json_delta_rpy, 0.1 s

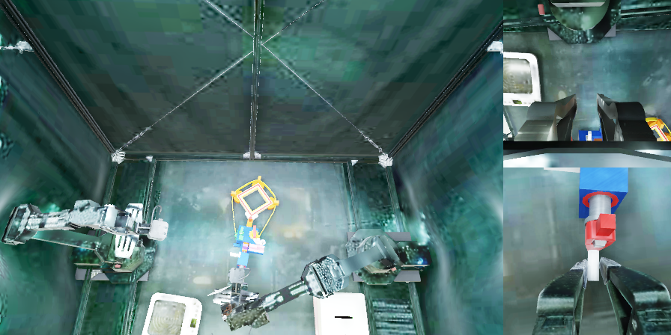R -109 45 39, 57 -7 -82, -8 -100 3, 9. L 3 338 283, 1 -12 -99, 100 -7 1, 21. Camera -226 20 1231, 44 -2 -90, 1 -100 2

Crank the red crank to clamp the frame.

{"right": {"position": {"x": 0.5, "y": 0.0, "z": 4.4}, "rotation": {"roll": -0.1, "pitch": 0.1, "yaw": 0.1}, "grip": 0.00}, "left": {"position": {"x": 0.3, "y": -0.1, "z": -0.6}, "rotation": {"roll": 0.3, "pitch": -0.3, "yaw": 0.2}, "grip": 0.41}}
